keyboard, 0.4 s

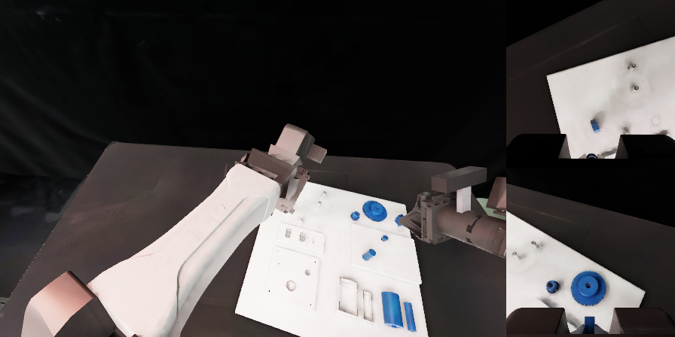R 372 469 222, -21 66 72, 96 0 29, 9. L 80 469 266, 32 83 46, 82 0 -57, 11. Camera 550, 2 78 63, 100 -2 0

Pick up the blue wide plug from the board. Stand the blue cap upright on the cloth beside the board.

R> a16 r5 s6 q8 x9 L> a45 f1 w12 q2 x11
